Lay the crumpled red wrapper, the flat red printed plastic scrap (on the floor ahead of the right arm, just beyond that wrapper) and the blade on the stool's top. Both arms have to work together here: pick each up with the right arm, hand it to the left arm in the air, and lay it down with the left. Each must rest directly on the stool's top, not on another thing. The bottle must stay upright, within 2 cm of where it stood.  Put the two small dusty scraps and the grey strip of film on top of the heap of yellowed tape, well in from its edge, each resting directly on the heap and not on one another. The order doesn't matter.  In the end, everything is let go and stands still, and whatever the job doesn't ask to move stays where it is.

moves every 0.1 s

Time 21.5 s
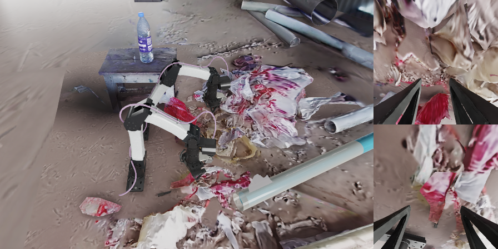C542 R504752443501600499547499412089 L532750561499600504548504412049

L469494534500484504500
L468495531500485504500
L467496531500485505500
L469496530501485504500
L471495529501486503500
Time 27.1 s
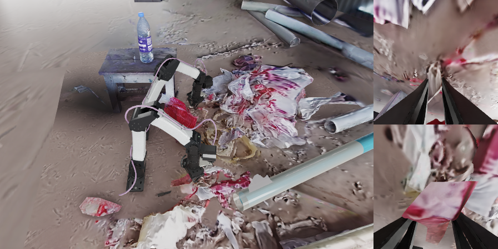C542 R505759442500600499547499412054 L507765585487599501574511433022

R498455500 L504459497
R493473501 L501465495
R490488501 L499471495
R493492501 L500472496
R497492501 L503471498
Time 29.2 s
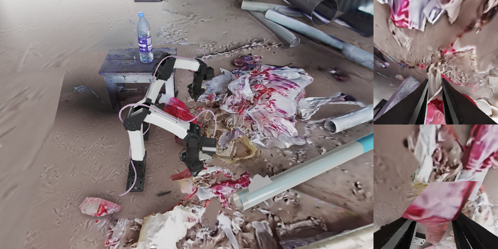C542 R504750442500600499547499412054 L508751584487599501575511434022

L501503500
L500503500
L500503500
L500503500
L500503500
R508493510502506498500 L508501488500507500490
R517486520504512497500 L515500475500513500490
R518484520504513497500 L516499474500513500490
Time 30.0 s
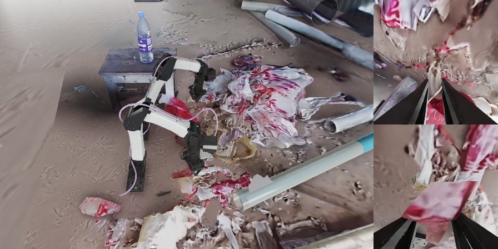C542 R507748444503600500542498409054 L511751580487599502570510430022

R521482526506515497500 L517498470501515499490
R518486528507518499500 L516497470501516498490
R514491525507516501500 L513497477501514498490
R516491528508517501500 L513496473501515498490
R518490529508519502500 L515494470501517498490
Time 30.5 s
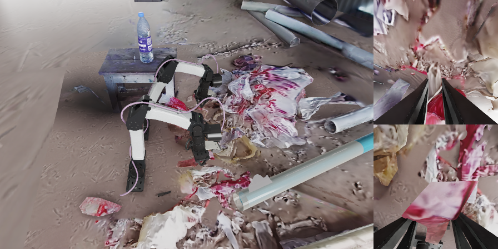C542 R515740453510599504525502403054 L518751568488599504556510418022

R516492526507517501500 L512494475501514498490
R519491529507518500500 L513494471502516497490
R519491530508519500500 L515493470502516496490
R518493526507516501500 L512493475502514496490
R521492528508517500500 L512493471502515496490
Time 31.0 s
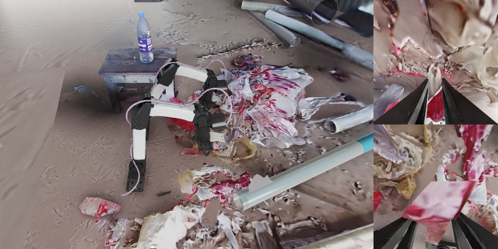C542 R522734464515598509507508401054 L524751555491599506539509408022

R522492529508519500500 L512492469502516496490
R519494527506517500500 L510492475502514496490
R520493529507517500500 L509492471502516496490
R522492530507519499500 L509493469502517495490
R521494525506517499500 L508493474502514495490
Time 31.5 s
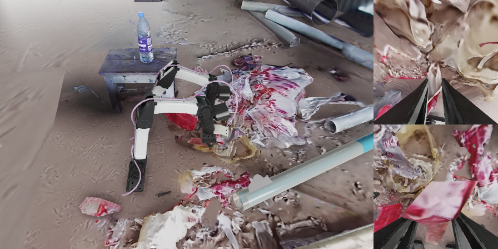C542 R529729473520597513490515402054 L528751543493600507523509403022

R521494527506518499500 L506494470502515495490
R523494528506519498500 L504494468502516496490
R522495525505516498500 L502494474502514496490
R516500517504511499500 L500495470502516496490
R511504507502508500500 L498497469502517496490
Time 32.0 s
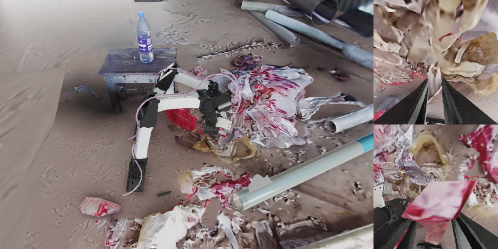C542 R535724483525595516473523407054 L529752528497600508502508400022

R509506502500505500500 L498496475502514496490
R509506502 L499506478502513496490
R509506502 L499517483502511496490
R509506502 L499518491502507496490
R508505502 L503513498502504496490
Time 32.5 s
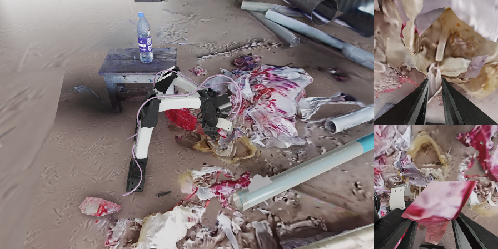C542 R536725483525596515469523408054 L527758519498600508488508401022

R506502502 L507506501502503495490
R504500502 L506504503502502496490
R502499501 L503503503502502497516
L501502504502502498516
L501501504502502499512
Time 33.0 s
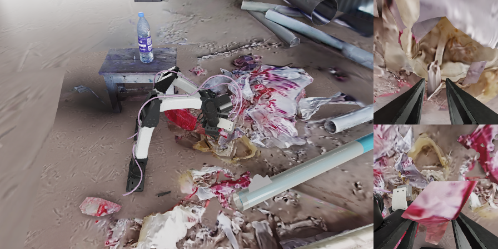C542 R537726484526595515469523408054 L528759518501600508488508401036

L500501504502502499500
L500501504502502499500
L500500503
L500499503
L501498501
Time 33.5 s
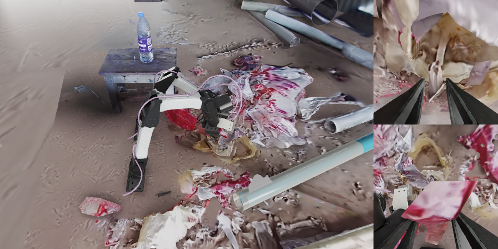C542 R537726484526595515469523408054 L528760519501600510486510401037

L500483503501500498500
L501468505500500497500
L501459505500500496500
L503460515499501491500
L503468525499501488500
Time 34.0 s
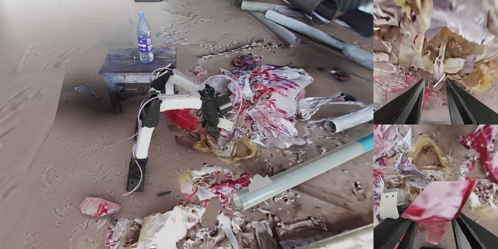C542 R537726484526595515469523408054 L528751521507599510485511402037

L497478528499502488500
L496484524500503487500
L495486511500506487500
L496485503500508485500
L496484498500508484500
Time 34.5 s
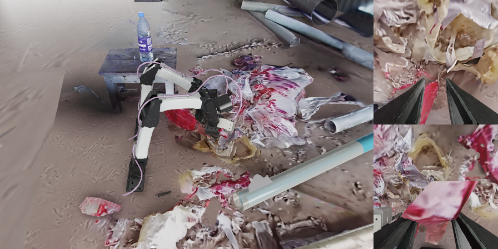C542 R537726484526595515469523408054 L523746528519598510482513402037

L495484494500508484500
L494486489500508484540
L494487485500509484540
L493488481500509483522
L493488480499509483500
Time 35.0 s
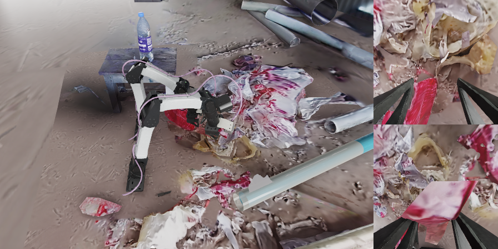C542 R537726484526595515469523408054 L515742524537593508473518405077

L494489478498509482500
L495489477498509482500
L496490475497509481500
L496490473496509480500
L497489472495509479500
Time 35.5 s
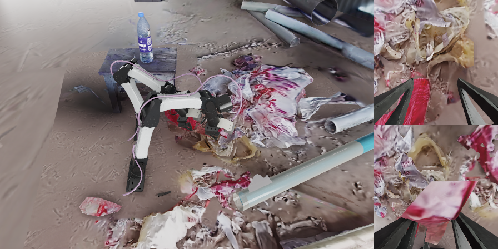C542 R537726484526595515469523408054 L508742517552585501465523409077

L499487470494509478500
L502484469492508476500
L503481467490508475500
L506477467488506473500
L509472467486505473500
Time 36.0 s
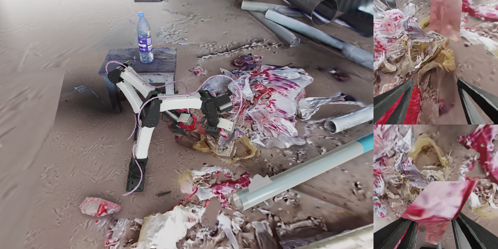C542 R537726484526595515469523408054 L503741504572569486457528415077

L512466469484503472500
L514461470482502472500
L523464474484500478500
L530468479487499485500
L530474484490498490500
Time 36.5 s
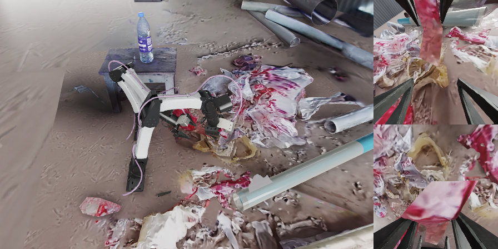C542 R537726484526595515469523408054 L507737496583551477458529414077

L528474485492499492500
L527472486492499492500
L525474487492500493500
L521478488493500494500
L517481489494501494500
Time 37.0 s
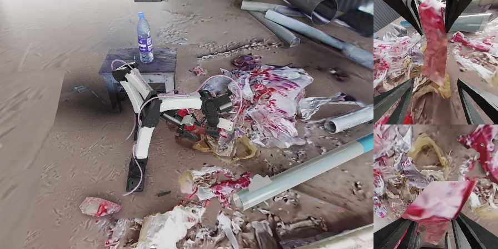C542 R537726484526595515469523408054 L513735494585549478461528412077

L516482488494501495500
L517482489494501495500
L518481488494501495500
L517481489494501495500
L514482490494502495500
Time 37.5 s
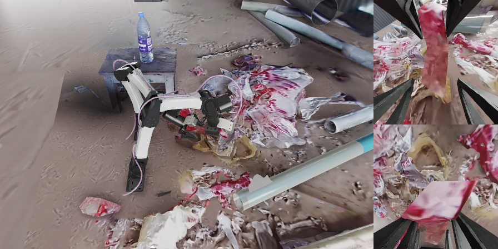C542 R537726484526595515469523408054 L516734493585548479462528412077

L511483491494502495500
L510483492495502495500
L509484492495502496500
L509485492495502496500
L508486493496501496500
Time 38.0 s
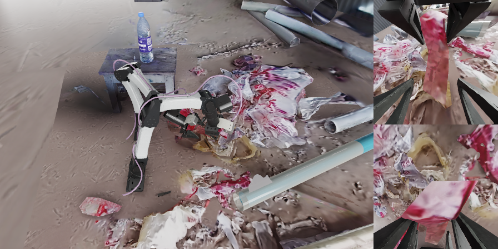C542 R537726484526595515469523408054 L518732492586546477462527412077

L505491495497501497500
L502496497
L501499499
hold
hold
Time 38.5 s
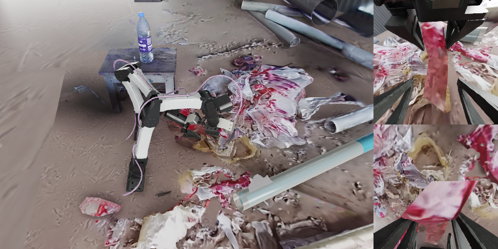C542 R537726484526595515469523408054 L519730490587543475462526411077

hold
L501503501
L503505501
L502504500500500501460
L501503500500500500460
L500500500500500500467
L500500500500500500487
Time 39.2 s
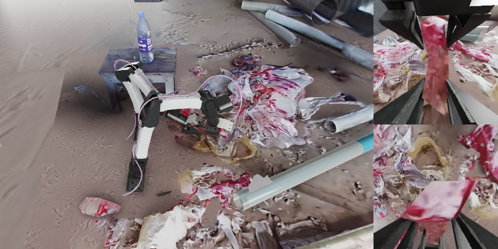C542 R537726484526595515469523408054 L520731490586544475462525411034

L500500500500500500492
L500500500500500500492
L500500500500500500492
R500499500500500500532
R500500500500500500532
R500499500500500500519
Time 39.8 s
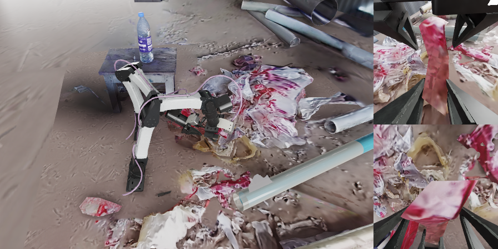C542 R537726484526595515469523408084 L520731490586544475462525411034

R501499500
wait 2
R497485498500501497500
R494471496499501494500
R494469495499502494500
R490458491498501492500
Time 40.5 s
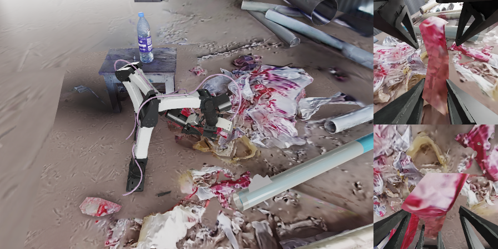C542 R535723483526596514469522407085 L520731490586544475462525411034

R488451487497500490500
R489459489497500492500
R485477481497497496500
R481496473496493501500
R477509469495490505500
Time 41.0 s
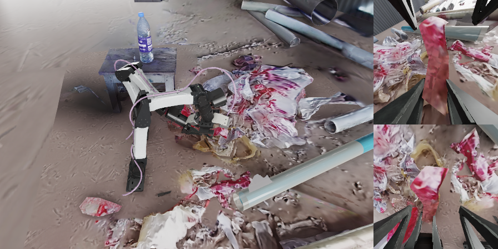C542 R530716477529595511472520406085 L520731490586544475462525411034

R474514468495489507500 L502492513499495500490
R473514472496487507500 L504484526498491501490
R472514474497486506500 L505477536497487502490
R472514474497486506500 L502473540495486502490
R472514475497486506500 L498477540496485503490
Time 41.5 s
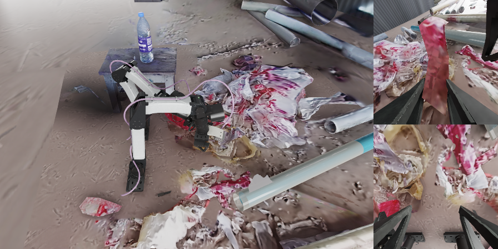C542 R520724464515598508482511402085 L523722501590541484473522406034

R472514476497485506500 L495483541496485505490
R471516476498485506460 L492484541497485506490
R470516476498485506460 L491483542497484505490
R471516476498485506469 L489482542497484504490
R472516477497485505488 L487483542497484504490
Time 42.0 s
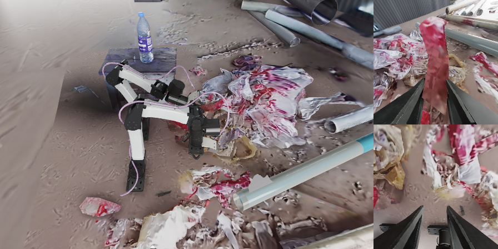C542 R509733453503600506496506400038 L521712516591541498491516402034

R472517477497485505494 L485483542497483504490
R472517476497485505500 L484482541497483504490
R474517475496485505500 L482482541497483503490
R474518475496485505500 L480482541497483503490
R474518475495485505500 L478483541497483503490
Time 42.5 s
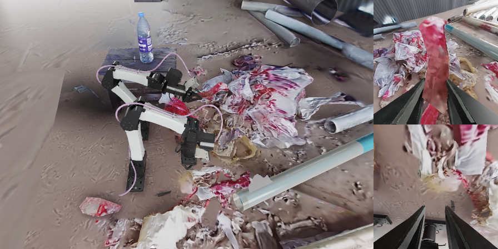C542 R497742444491600503511504401035 L517702531590541514511511401034

R473518475495485505500 L476483540497483503490
R473518474495485505500 L474483539497482503490
R473518475495485505500 L473484538497482503490
R473519474495484506500 L471485537498482503490
R473520474495484506500 L470486537498481503490
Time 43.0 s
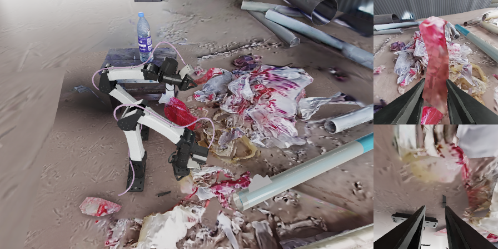C542 R486751435481598497525502403035 L510692545586541531531506405034

R474519475495485505500 L470488535498482503490
R483511482496488503500 L468488535497481503490
R493503489497492500500 L466488535497480503490
R500498494498495499500 L468490530497482503490
R499497496498497499500 L466491530497481502490
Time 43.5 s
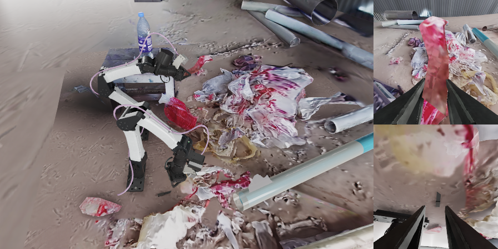C542 R481756430478597492535500406035 L501684557578541546550503413034

R497497497 L464492530497480503490
R497497498 L467494526498482503490
R497498499 L465493526498481502490
R496499500 L463495528498479503490
R496500500 L467498523498482503490
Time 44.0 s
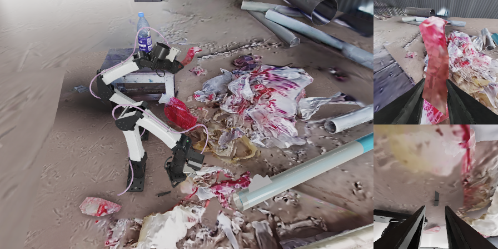C542 R481755429479597490537499407035 L489678568565542563570500428034

R497500500 L465496523498481503490
L462497524497479503490
L469499519498482503490
L468501519497481503490
L467504521497480504490
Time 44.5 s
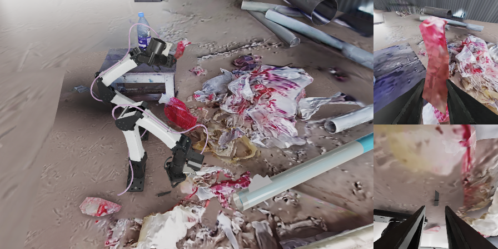C542 R481755429479597490537499407035 L479674576551543575583497445034

L471504518497483504490
L471504516498483504490
L473505513497484504490
L472505514497483504490
L477505510498487503490
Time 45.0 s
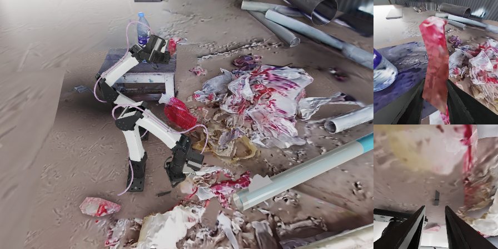C542 R480755429479597490537499407035 L470674582535545582593497462034

L479506508498489503490
L480506506499489503490
L481505506499489504490
L483505505499490504490
L483505506498490504490
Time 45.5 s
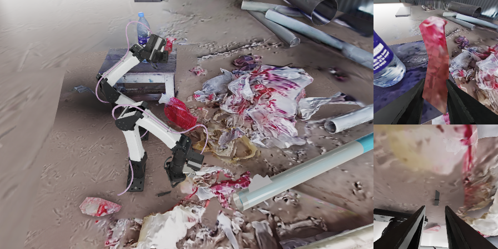C542 R480755429479597490537499407035 L466674585527547584596497472034

L482505506498491503490
L482504505499491503490
L485504503499493503490
L489504500499495503490
L490503500499495503490
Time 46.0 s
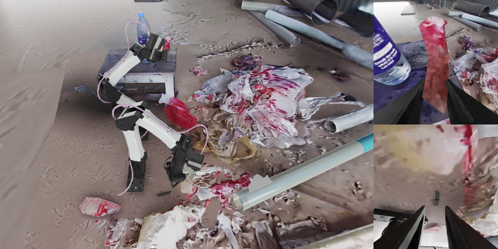C542 R480755429479597490537499407035 L463675587521548585597497477034

L490503499499496503490
L491503499500496503490
L491504499500497503490
L492503499500497503490
L495503499
